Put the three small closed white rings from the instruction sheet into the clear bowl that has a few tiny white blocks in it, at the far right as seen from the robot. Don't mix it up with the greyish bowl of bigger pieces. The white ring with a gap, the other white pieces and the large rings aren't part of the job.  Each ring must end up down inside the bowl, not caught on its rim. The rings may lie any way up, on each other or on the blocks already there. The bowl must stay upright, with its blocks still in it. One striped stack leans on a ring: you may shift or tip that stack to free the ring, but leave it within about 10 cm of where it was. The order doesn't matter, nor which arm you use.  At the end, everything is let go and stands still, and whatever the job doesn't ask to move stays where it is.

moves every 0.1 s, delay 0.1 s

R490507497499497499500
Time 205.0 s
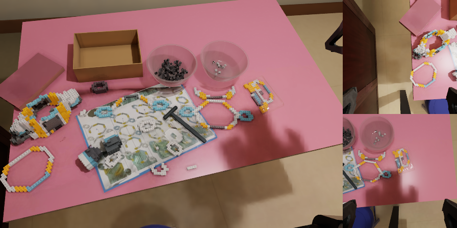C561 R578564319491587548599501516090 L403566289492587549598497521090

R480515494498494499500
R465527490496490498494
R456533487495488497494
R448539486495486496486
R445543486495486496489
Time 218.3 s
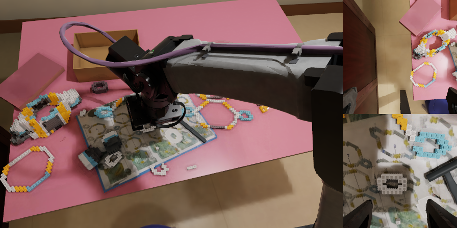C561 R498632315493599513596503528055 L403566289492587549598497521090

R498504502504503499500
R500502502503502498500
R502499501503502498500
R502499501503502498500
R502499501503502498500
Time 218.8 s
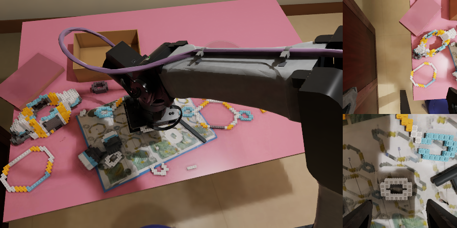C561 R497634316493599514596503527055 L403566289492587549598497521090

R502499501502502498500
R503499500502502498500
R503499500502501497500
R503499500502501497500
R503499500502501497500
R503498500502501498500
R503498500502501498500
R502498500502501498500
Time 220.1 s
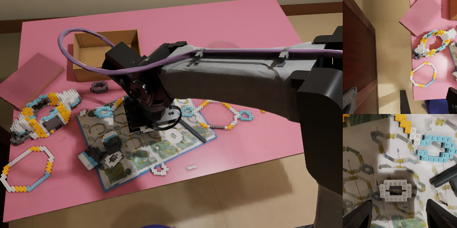C561 R497634316494599516596502527055 L403566289492587549598497521090

R502498500
R502499500
R502498499
R502498499
R502499499
R502499499
R502498499
R501504499
R500510499
R499515499
R499518499
R498516500
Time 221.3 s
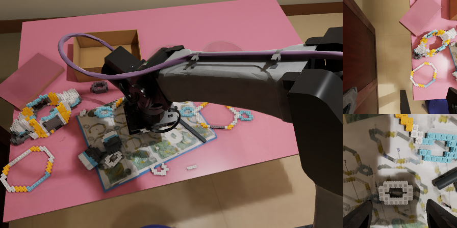C561 R497637315495599515596501527055 L403566289492587549598497521090

R497512501
R497509501
R498507501
R500506501501500500494
R500506500501500500494
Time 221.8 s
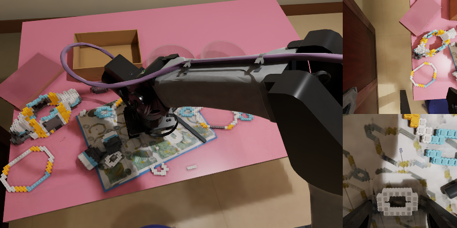C561 R496641315494599516596501527054 L403566289492587549598497521090

R501506500501500499490
R501507499500500499493
R501507499500500499490
R503508498500500499493
R503508498499500499468
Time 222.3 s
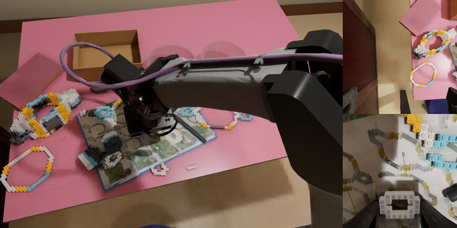C561 R496641316493598517596502527039 L403566289492587549598497521090

R503508497499500498471
R503508497499500498472
R504508497499500498472
R504508497499500498472
R505494499
R506481500
R515462509500498498490
R522443519502495499490
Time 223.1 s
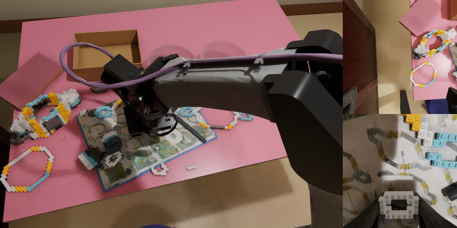C561 R497640315496599515596500528038 L403566289492587549598497521090

R530432533504492500490
R536427543506489501490
R542438546506487500490
R547451544504485499490
R550464543503484498490
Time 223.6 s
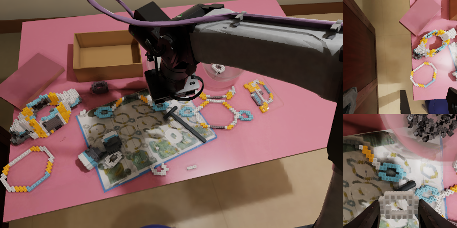C561 R510622331496598519594498533038 L403566289492587549598497521090

R549468545504483499490
R547475547505482499490
R545481549506481500490
R541494546505481500490
R538508544504482499490
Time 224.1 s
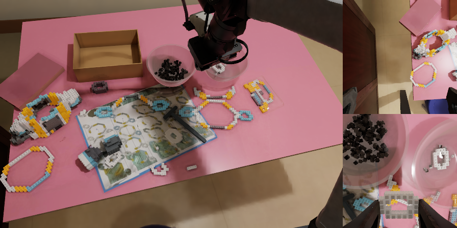C561 R532615350497597522589493545038 L403566289492587549598497521090

R529520538503485500490
R522523535503488501490
R513522529504491502490
R507521526505494503490
R502518520505495503490
